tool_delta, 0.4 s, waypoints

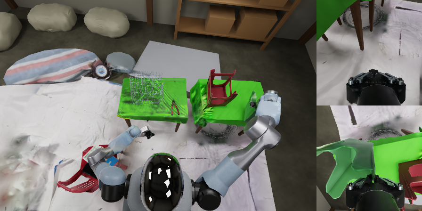R 722 1050 548, 25 90 36, -95 14 29, 5. L -15 1472 458, 55 82 16, 26 1 -97, 0. Camera 1773, 1 88 47, 100 -1 0

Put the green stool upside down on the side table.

R442533525502498481495 L500500500500500500500
